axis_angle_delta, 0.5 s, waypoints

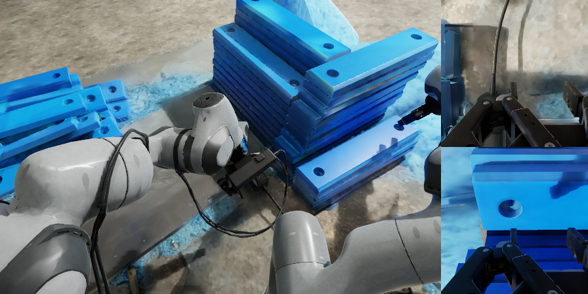R 256 -963 181, 42 1 -91, -2 100 0, 57. L 290 -337 171, -20 -25 -95, -7 97 -24, 55. Camera -110 -20 939, 57 -32 -76, -49 -87 0

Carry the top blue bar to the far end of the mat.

right position: 0.6 -8.1 -1.8; rotation: -0.20 0.46 0.86 0.3; gripper: 5.8
left position: -0.6 -8.2 -1.3; rotation: 0.97 -0.09 0.21 0.3; gripper: 5.5
